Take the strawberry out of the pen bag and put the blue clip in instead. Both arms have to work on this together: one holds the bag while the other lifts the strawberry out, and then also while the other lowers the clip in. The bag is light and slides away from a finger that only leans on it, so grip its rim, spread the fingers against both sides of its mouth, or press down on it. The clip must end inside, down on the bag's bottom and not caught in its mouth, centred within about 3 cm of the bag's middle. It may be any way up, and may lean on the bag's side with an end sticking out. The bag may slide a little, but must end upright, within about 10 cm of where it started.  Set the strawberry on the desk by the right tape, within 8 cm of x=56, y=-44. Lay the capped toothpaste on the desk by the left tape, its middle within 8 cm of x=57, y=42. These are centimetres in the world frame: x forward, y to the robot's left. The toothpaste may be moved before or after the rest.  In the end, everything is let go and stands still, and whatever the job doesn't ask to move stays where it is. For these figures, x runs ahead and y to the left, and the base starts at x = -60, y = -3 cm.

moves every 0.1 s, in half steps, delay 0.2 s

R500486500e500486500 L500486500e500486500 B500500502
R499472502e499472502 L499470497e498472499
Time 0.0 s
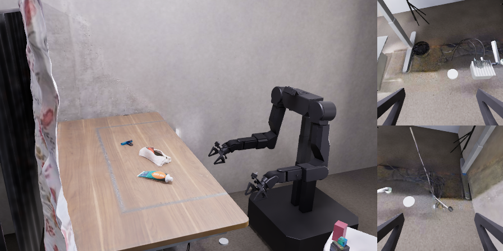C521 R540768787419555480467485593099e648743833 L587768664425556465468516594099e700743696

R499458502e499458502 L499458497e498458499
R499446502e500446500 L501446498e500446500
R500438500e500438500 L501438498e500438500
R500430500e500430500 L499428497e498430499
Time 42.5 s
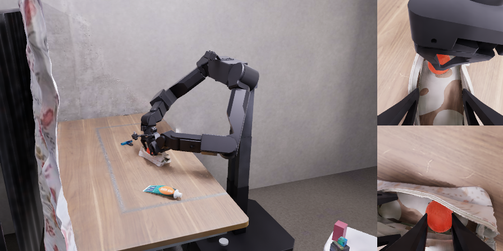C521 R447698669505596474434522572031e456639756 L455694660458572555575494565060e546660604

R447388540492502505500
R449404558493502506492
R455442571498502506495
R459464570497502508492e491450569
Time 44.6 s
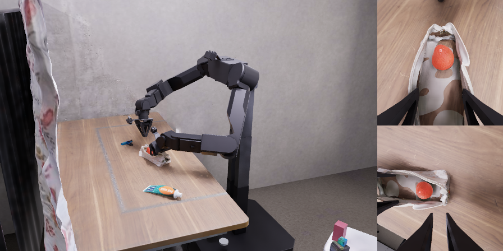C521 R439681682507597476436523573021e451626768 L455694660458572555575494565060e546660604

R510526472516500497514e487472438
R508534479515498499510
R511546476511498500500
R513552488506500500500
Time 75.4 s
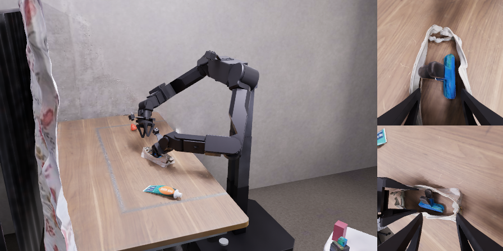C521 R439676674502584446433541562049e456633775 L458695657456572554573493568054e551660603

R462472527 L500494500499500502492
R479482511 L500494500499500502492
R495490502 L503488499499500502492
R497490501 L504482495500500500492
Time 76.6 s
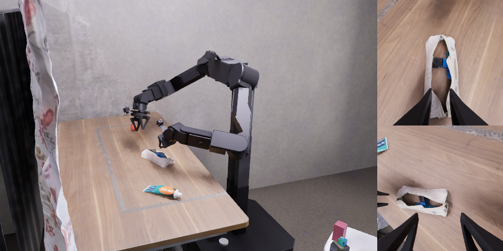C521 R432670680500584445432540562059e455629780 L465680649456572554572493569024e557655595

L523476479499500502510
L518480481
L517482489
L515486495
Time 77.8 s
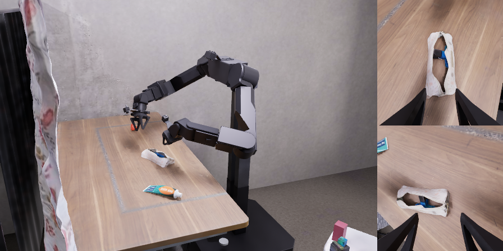C521 R432670680500584445432540562059e455629780 L472673643456572553572493569040e564649590

L503500503
hold
hold
hold
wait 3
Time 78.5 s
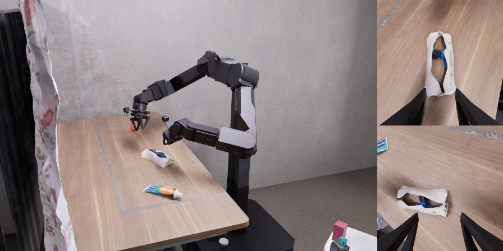C521 R432670680500584445432540562059e455629780 L472673643456572554572493569040e564650590

hold
hold
hold
hold
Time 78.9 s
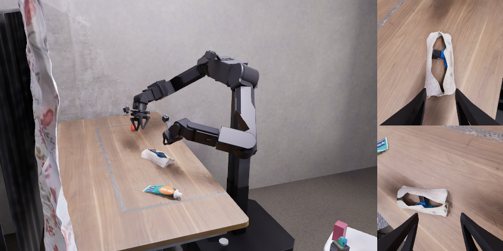C521 R432670680500584445432540562059e455629780 L472673643456572554572493569040e565650590

hold
hold
hold
hold
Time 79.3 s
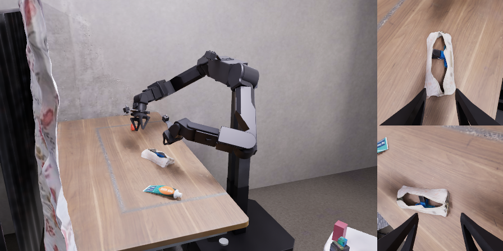C521 R432670680500584445432540562059e455629780 L472673643456572554572493569040e565650590

hold
hold
hold
hold
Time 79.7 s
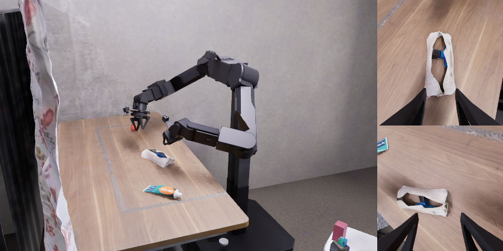C521 R432670680500584445432540562059e455629780 L472673643456572554572493569040e565650590

done
